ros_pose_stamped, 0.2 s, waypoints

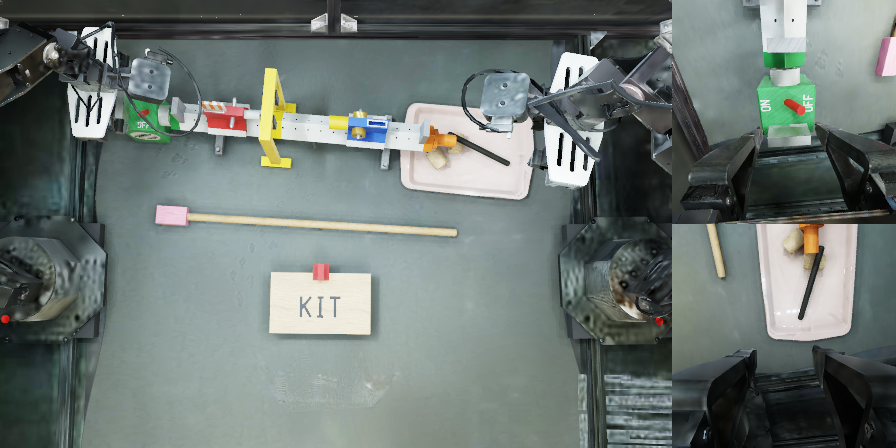R 176 -266 213, -1 8 -100, 99 -16 -2, 39. L 263 320 98, 0 -10 -100, -100 6 -1, 54. Camera -1 4 897, 10 -1 -99, 0 -100 1
right_pose: {position: {x: 0.1759, y: -0.2657, z: 0.2135}, orientation: {x: -0.763, y: -0.645, z: -0.023, w: 0.033}}
right_gripper: {position: 0.0391}
left_pose: {position: {x: 0.2628, y: 0.3196, z: 0.0979}, orientation: {x: 0.686, y: -0.726, z: 0.037, w: 0.034}}
left_gripper: {position: 0.0543}

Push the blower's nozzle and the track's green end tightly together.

right_pose: {position: {x: 0.1757, y: -0.2656, z: 0.2136}, orientation: {x: -0.762, y: -0.646, z: -0.024, w: 0.033}}
right_gripper: {position: 0.0400}
left_pose: {position: {x: 0.2611, y: 0.3208, z: 0.0962}, orientation: {x: 0.687, y: -0.725, z: 0.031, w: 0.033}}
left_gripper: {position: 0.0558}
